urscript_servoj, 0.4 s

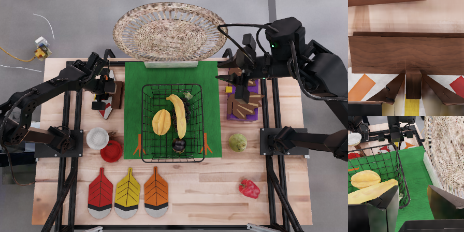R joints -44 82 97 -58 -26 -21, 201 -142 366, 14 77 -62, 98 -19 -2, 27. L joints 59 95 50 -39 13 63, 222 283 32, -2 -23 -97, -100 8 0, 14. Camera -2 -3 920, 13 -1 -99, 0 -100 1
servoj([-0.7763, 1.4281, 1.7004, -1.0209, -0.4614, -0.3675]) # right
rq_move(169) # right
servoj([1.0354, 1.6532, 0.8646, -0.6759, 0.2265, 1.0967]) # left
rq_move(210) # left

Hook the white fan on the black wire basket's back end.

servoj([0.9962, 1.5857, 0.8765, -0.7322, 0.1652, 1.1053]) # left
rq_move(255) # left
